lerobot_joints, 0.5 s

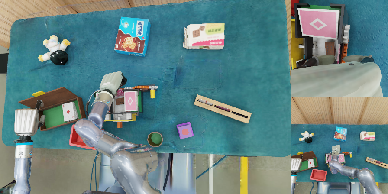R joints 103 -105 31 -57 43 60 -89, 460 39 94, -22 15 -96, 97 14 -20, 17, tips -4 98 109, -20 125 138, -25 92 89, -46 87 89, -60 89 72. L joints -10 -79 -10 -110 70 82 66, 359 346 158, 36 -24 -90, 91 -13 39, 40, tips 27 92 117, 48 135 134, 43 85 81, 56 87 66, 71 88 55. Camera 342 -253 906, 10 19 -98, 1 -98 -19
{"right_j1.pos": 102.7, "right_j2.pos": -105.3, "right_j3.pos": 31.2, "right_j4.pos": -56.6, "right_j5.pos": 43.3, "right_j6.pos": 60.4, "right_j7.pos": -89.1, "right_grip.pos": 17, "right_thumb_x.pos": -4.4, "right_thumb_y.pos": 97.6, "right_thumb_z.pos": 109.4, "right_index_x.pos": -19.6, "right_index_y.pos": 124.6, "right_index_z.pos": 137.9, "right_middle_x.pos": -25.0, "right_middle_y.pos": 91.5, "right_middle_z.pos": 89.1, "right_ring_x.pos": -45.8, "right_ring_y.pos": 87.1, "right_ring_z.pos": 88.7, "right_little_x.pos": -59.6, "right_little_y.pos": 88.8, "right_little_z.pos": 71.6, "left_j1.pos": -10.2, "left_j2.pos": -78.9, "left_j3.pos": -10.3, "left_j4.pos": -109.8, "left_j5.pos": 69.8, "left_j6.pos": 82.1, "left_j7.pos": 65.7, "left_grip.pos": 39, "left_thumb_x.pos": 26.9, "left_thumb_y.pos": 92.2, "left_thumb_z.pos": 116.9, "left_index_x.pos": 48.3, "left_index_y.pos": 134.9, "left_index_z.pos": 134.2, "left_middle_x.pos": 43.3, "left_middle_y.pos": 85.2, "left_middle_z.pos": 81.3, "left_ring_x.pos": 55.8, "left_ring_y.pos": 87.1, "left_ring_z.pos": 66.1, "left_little_x.pos": 71.4, "left_little_y.pos": 87.6, "left_little_z.pos": 55.4}

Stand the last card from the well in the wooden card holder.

{"right_j1.pos": 101.8, "right_j2.pos": -107.6, "right_j3.pos": 29.6, "right_j4.pos": -55.9, "right_j5.pos": 40.3, "right_j6.pos": 59.5, "right_j7.pos": -87.1, "right_grip.pos": 0, "right_thumb_x.pos": -2.5, "right_thumb_y.pos": 98.4, "right_thumb_z.pos": 101.7, "right_index_x.pos": -19.0, "right_index_y.pos": 115.9, "right_index_z.pos": 134.2, "right_middle_x.pos": -25.0, "right_middle_y.pos": 91.5, "right_middle_z.pos": 89.1, "right_ring_x.pos": -45.8, "right_ring_y.pos": 87.1, "right_ring_z.pos": 88.7, "right_little_x.pos": -59.6, "right_little_y.pos": 88.8, "right_little_z.pos": 71.6, "left_j1.pos": -10.2, "left_j2.pos": -78.9, "left_j3.pos": -10.3, "left_j4.pos": -109.8, "left_j5.pos": 69.8, "left_j6.pos": 82.1, "left_j7.pos": 65.7, "left_grip.pos": 38, "left_thumb_x.pos": 27.3, "left_thumb_y.pos": 91.8, "left_thumb_z.pos": 117.7, "left_index_x.pos": 48.3, "left_index_y.pos": 135.3, "left_index_z.pos": 134.3, "left_middle_x.pos": 43.3, "left_middle_y.pos": 85.2, "left_middle_z.pos": 81.3, "left_ring_x.pos": 55.8, "left_ring_y.pos": 87.1, "left_ring_z.pos": 66.1, "left_little_x.pos": 71.4, "left_little_y.pos": 87.6, "left_little_z.pos": 55.4}
